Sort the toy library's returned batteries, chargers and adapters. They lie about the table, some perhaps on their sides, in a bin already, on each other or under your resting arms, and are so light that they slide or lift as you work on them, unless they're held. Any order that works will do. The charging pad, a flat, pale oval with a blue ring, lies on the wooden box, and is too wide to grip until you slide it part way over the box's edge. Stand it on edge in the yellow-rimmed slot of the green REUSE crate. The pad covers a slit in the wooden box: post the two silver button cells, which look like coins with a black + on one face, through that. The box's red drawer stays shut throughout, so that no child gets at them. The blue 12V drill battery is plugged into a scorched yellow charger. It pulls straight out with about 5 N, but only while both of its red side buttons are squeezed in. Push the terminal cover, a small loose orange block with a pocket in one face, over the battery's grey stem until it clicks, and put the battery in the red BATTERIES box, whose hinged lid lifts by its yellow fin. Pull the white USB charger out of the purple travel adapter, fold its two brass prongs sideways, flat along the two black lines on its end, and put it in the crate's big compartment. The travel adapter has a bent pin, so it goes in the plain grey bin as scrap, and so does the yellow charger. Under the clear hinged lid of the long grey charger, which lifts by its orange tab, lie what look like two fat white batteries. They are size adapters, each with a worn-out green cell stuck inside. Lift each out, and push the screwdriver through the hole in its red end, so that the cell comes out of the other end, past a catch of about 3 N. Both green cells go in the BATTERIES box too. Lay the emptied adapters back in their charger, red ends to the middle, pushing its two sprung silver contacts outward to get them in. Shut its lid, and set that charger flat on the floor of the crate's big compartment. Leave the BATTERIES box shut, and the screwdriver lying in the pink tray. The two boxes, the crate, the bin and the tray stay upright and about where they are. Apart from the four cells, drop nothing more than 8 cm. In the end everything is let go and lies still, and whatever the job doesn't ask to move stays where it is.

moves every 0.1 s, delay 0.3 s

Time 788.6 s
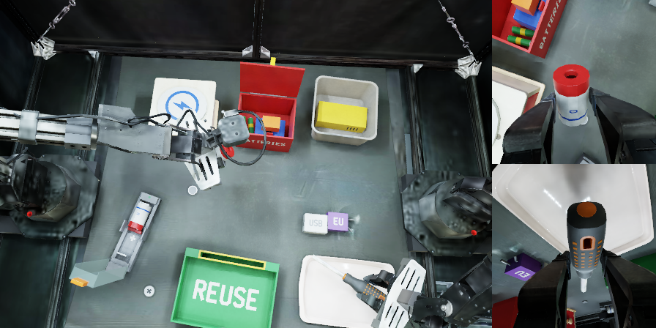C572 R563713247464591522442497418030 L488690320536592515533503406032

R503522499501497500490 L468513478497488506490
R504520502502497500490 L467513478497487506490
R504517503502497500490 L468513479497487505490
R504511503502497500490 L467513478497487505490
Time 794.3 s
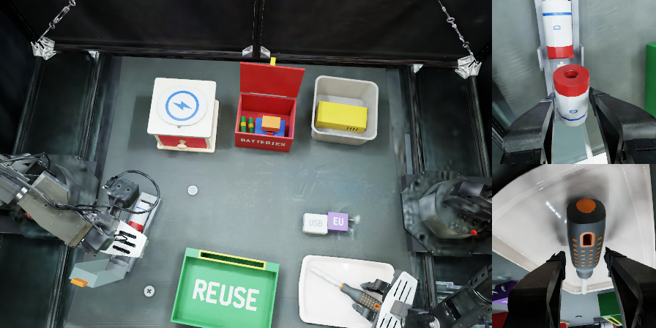C572 R564725243464590524445500417039 L435709279510600502593492465032

R504502502 L495509506504501503490
R504502502502497500500 L495509506504500503490
R504502502 L494509506504501504490
R505502503 L494509506503501504490
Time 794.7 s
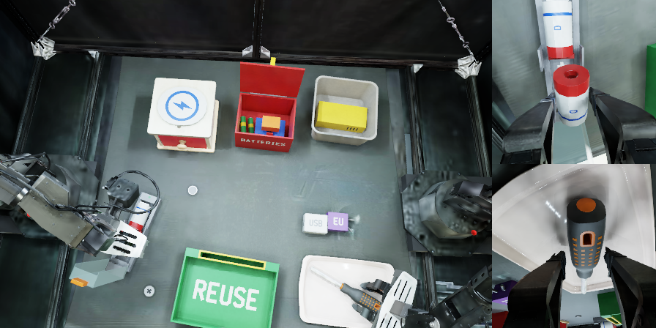C572 R564725243464590524445500417039 L435709279510600502593492465032

R505502503 L494509506503501504490
R505502503 L494509506504501504490
R504502502 L494509506504501504490
R504502503 L494509506503501504490
R504502503 L494509506503501504490
R504502502 L494509506504501504490
R504502503 L494509507504501504490
R504501503 L494509507504500504490
R504501503 L494509507503500504490
R504502502 L494509507504501504490
R504502503 L494509506503500504490
R504502503 L494509506504501504490
R504501503 L495508506504501504490
R504501503 L494509506504501504490
R504502503 L494508506503501504490
R504502502 L494508506503501504490
R504502503 L493510508504501505490
R504502502 L491513509505501506490
R504502503 L490514510506501507490
R504502502 L489514511506501507490
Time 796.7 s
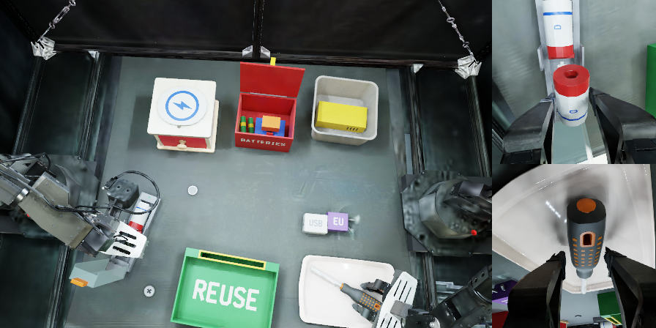C572 R564725243464590524445500416039 L435710279509600502594492465032

R504502502 L491512510506501506490
R504502503 L492510509505501505490
R504502503 L493509508504500504490
R504502502 L494508507504501504490
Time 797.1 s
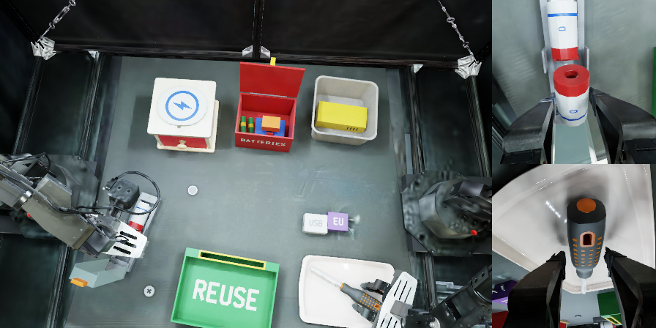C572 R564725243464590524445500416039 L434711280507600504594495465032

R504502503 L493509507504501504490
R504502503 L493509508504501504490
R504502503 L494509507504500504490
R504502503 L494508507504500504490
R504502502 L494508507503501504490
R504502503 L494508507503501504490
R503501503 L494508507504500504490
R502501503 L494508507504500504490
R502501502 L494508506503500504490
